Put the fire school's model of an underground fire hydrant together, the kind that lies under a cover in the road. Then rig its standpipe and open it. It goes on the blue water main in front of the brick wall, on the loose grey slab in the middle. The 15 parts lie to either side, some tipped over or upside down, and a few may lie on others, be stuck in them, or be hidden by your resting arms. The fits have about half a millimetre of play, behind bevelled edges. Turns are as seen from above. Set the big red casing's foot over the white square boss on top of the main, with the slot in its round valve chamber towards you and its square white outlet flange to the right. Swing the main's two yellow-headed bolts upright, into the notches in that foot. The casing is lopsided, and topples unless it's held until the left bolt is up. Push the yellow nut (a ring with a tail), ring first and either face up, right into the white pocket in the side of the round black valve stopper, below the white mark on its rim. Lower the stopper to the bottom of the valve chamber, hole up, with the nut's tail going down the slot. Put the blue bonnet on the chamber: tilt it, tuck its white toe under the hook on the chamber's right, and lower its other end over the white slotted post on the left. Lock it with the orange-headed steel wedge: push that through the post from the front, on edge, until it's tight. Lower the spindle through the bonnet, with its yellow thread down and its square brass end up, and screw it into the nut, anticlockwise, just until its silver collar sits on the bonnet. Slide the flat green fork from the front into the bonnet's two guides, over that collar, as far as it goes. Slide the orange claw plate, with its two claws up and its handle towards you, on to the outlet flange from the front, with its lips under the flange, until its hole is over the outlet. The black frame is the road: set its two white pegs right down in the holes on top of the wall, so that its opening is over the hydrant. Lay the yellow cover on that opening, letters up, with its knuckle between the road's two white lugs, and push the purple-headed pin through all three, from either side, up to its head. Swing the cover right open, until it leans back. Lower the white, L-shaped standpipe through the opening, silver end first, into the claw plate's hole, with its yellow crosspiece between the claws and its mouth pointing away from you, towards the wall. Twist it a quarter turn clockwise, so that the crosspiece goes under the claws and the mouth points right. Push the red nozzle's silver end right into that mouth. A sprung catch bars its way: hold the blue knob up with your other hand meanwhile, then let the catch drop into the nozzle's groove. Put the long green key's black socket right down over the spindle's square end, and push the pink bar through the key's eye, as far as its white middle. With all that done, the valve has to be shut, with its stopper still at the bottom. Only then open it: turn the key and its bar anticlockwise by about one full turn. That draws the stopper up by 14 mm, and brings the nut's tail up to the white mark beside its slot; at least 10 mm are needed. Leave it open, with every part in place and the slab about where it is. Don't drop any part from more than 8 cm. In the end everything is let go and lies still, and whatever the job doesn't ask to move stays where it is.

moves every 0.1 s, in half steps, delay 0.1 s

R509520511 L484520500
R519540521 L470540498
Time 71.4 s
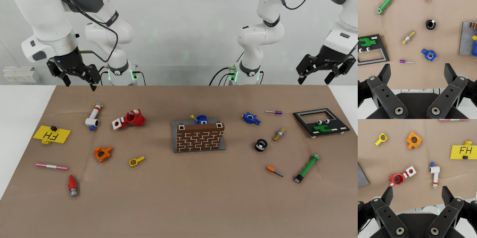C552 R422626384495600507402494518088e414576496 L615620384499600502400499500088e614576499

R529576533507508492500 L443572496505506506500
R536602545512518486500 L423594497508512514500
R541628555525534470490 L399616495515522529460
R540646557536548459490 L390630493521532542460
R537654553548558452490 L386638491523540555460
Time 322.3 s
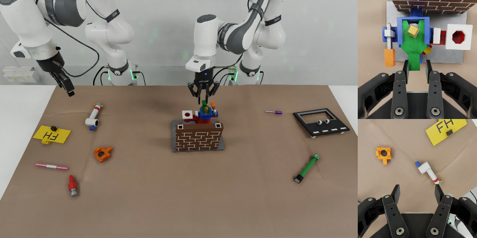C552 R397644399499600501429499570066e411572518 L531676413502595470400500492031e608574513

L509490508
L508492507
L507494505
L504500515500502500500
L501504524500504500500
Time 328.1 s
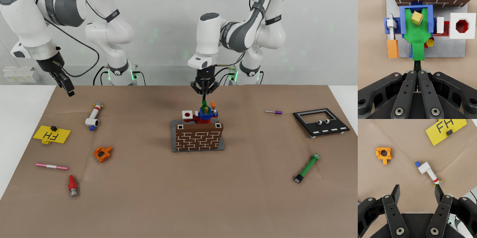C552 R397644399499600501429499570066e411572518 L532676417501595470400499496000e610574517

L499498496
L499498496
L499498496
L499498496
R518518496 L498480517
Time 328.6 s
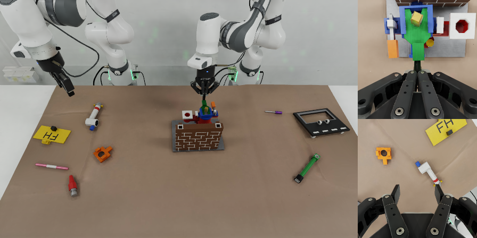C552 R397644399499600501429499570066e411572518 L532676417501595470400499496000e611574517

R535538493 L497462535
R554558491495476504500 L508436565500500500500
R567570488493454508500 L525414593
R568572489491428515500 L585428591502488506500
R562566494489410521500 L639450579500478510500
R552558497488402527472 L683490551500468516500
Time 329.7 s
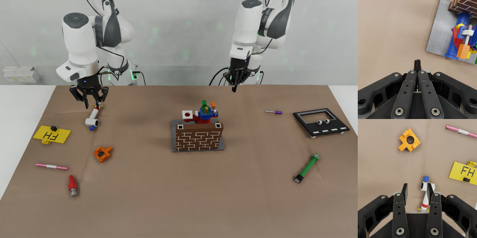C552 R417663395484598485403482486038e412572520 L569668422497597474406488467001e627578541

R535538503502398542500 L672558502501436530540
R535538503504400543500 L668558500504434530540
R534538501508400545500 L664558498504432530540
R534538498510402548500 L660556496506432531540
R536540497514404550500 L656560491508432529537
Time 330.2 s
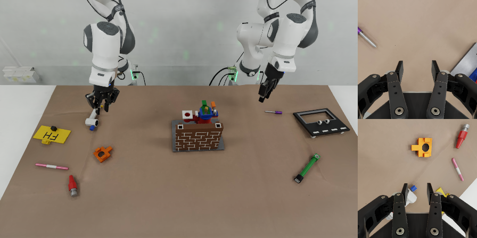C552 R424671395472592473440462430038e412572521 L604677418490596475431476431056e627579545

R537542491515404552500 L654564482510432528525
R538548487518406555500 L655568474513432526513
R539554482522408557500 L656568468514434524500
R539560479524410560500 L658566461517438522500
R541564475527412560500 L660566457516442520500
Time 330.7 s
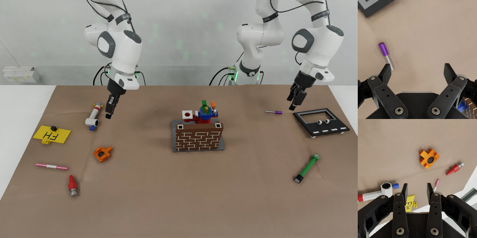C552 R430678394461584462506462408038e414573518 L636686414483595475472471408087e626577536

R538572470528416562500 L660566455516446518500
R534578466530418563500 L660566455516450518500
R521586455527432553500 L645562461516460513500
R508592445523446545500 L630558464514466512500
R492584438515468529500 L603548469512478508500
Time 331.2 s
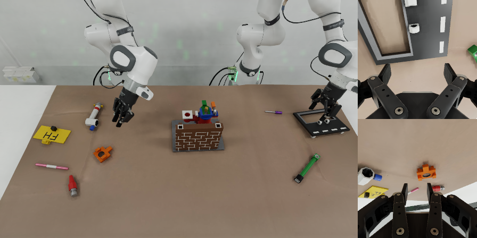C552 R434690392452575454561491421038e418574507 L668696407480595476507477403087e627575510

R482578432508482517500 L583542475509486508500
R476562435503492508500 L562534482506492508500
R477552439 L548528487503494508500
R488534453 L523520494502496506500
R497520464 L504514499502496506500
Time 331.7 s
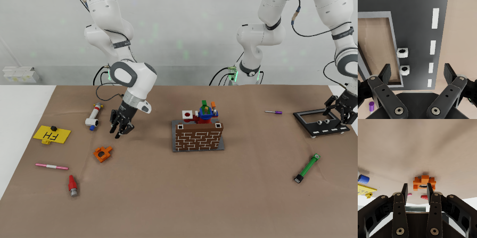C552 R429702385449573454569503428038e420577493 L686702403480596479514481403087e627579491

R506512472 L491510502501496507500
R507506477 L485508504499496508500
R507506477 L484506505499496508500
R505506478 L482508506499496508500
R505508481 L485508507499496506500
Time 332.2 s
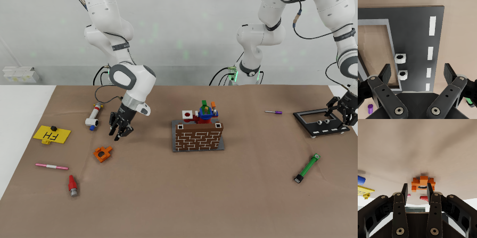C552 R429703383450572453570502428038e421578491 L687702402480596479514482403087e627580488

R504510486 L488508504
R501508492 L491508505
R502504496 L492506503
L495502504
R501496502
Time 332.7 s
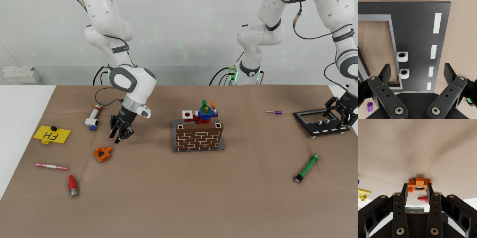C552 R430705381450572452570501428038e421579489 L685703403478595479516482403087e627580488

R500494503
R501496504
R501496504
R501496504
R498496504
R498496504 L497496500
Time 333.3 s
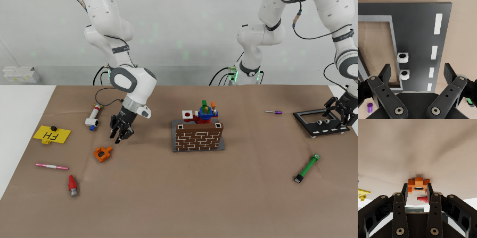C552 R430705381450572452570501428038e421579488 L686704403478595479516482403087e627580488

R497496502 L497496500
R498496504 L497496500
R498496504 L497496500
R498496504 L497496500
R498496504 L497496500
R498496504 L497496500
R498498504 L498496501
R497500505
R497500505
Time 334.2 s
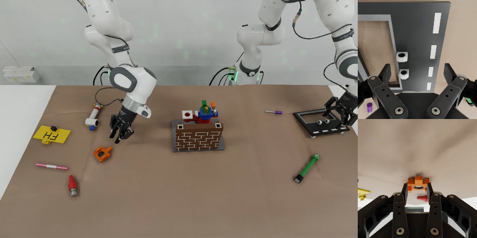C552 R430704381450572452570501428038e421579489 L685703403478595478516482403087e627580489

R497500505
R498500504
hold
hold
hold
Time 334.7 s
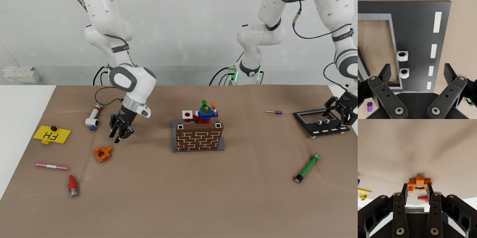C552 R429704381450572452570501428038e421579489 L685703403478595478516482403087e627580489

hold
R488514484
R475530471499498498500
R472536468
R477546467
R484548470
R490546467
R497536467
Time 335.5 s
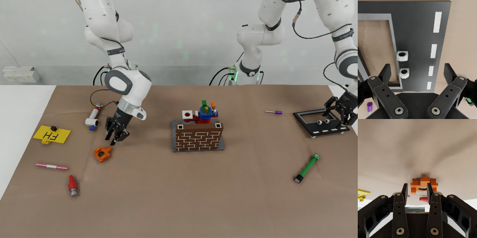C552 R424707379450572451570501429038e420580487 L685703403478595478516482403087e627580489

R502528468
R505522471
R506520472
R505518478
R503514485
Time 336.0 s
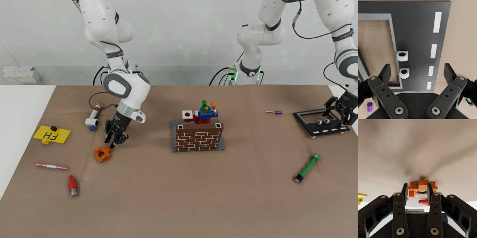C552 R424710377451572451570500429038e420581484 L685703403478595478516482403087e627580489

R504510492500500500462
R503504498501500502462
R502498503501500502464
R501496504500500500480
R499494506500502500495
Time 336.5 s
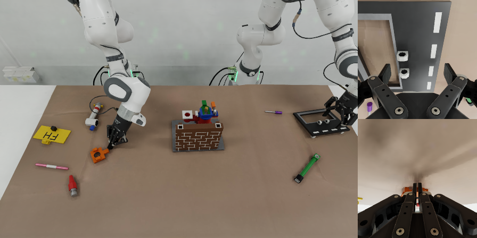C552 R424712375451572451571500429003e420583481 L685703403478595478516482403087e627580489

R498494504
R499494506
R499494506
R499494506
R498494504
R498494504
R498494504
R497494505
R498496507
R499498506
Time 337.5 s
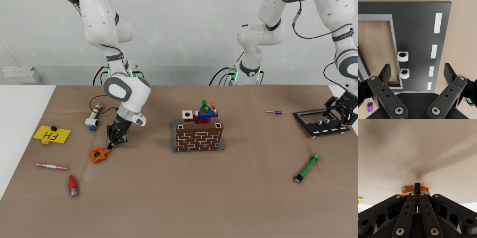C552 R424712375451572451570500429000e420582481 L685703403478595478516482403087e627580489

R499500506
R499502506
R499502506
R499502506
R499502506
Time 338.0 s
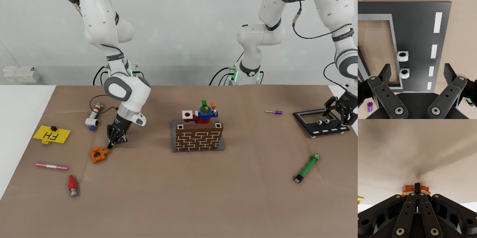C552 R424711375451572452570500428000e420582481 L685703403478595479516482403087e627580489

hold
hold
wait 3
R501500502
R500502503
R500502503500500500538
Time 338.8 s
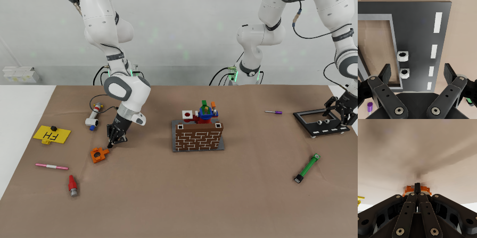C552 R424712376451572452570500428000e420582481 L685703403478595479516482403087e627580489

R500502503500500500538
R501502502499500498536
R500500500499500498524
R502500499499500498511
hold
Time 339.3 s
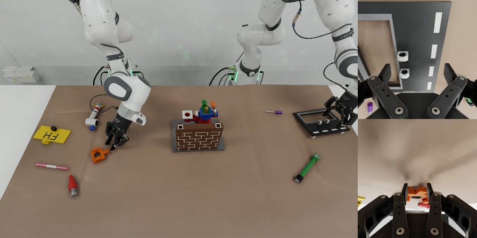C552 R424712376450573452570500428038e420582482 L685703403478595479516482403087e627580489

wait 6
R514482512
R525464526
R533444535
R534430540
R516428530
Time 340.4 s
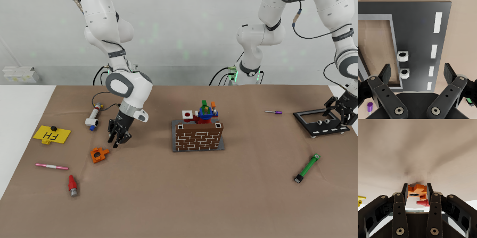C552 R428708378452573451570498428038e420580485 L685703403478595479516482403087e627580489

R502432519502500506500
R493456511504500505500
R491478507504500505500
R492494506505500503500
R492502506507500505500
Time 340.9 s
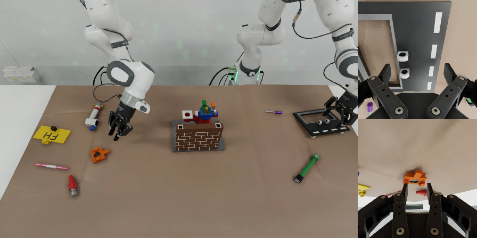C552 R430698380452572450570497429038e420577494 L685703403478595479516482403087e627580489

R492502503507500505500
R494500502505502503500
hold
hold
R502498496
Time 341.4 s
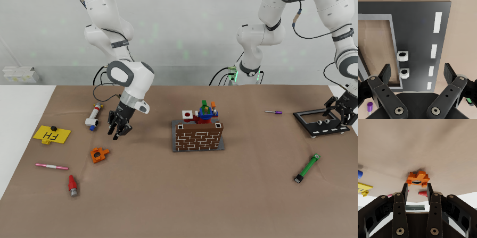C552 R429698382451573452569499428038e420577494 L685703403478595479516482403087e627580489

R503498495
R503498495
R503498495
R503498495
R502500496
